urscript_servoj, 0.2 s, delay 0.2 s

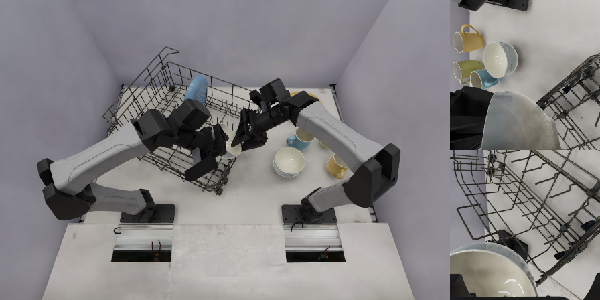R joints 34 81 73 -53 -41 41, 166 -32 237, -6 75 -66, 5 -65 -76, 44. L joints -58 69 75 -59 14 105, 171 33 265, 11 -62 -78, -18 76 -63, 61. Camera -191 10 855, 49 0 -87, 0 -100 0
servoj([0.5921, 1.4069, 1.2715, -0.9174, -0.7189, 0.7143]) # right
rq_move(104) # right
servoj([-1.0053, 1.2003, 1.3035, -1.0282, 0.2478, 1.8317]) # left
rq_move(44) # left

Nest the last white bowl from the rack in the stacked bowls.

servoj([0.5917, 1.4205, 1.2779, -0.9248, -0.7025, 0.7099]) # right
rq_move(105) # right
rq_move(110) # left
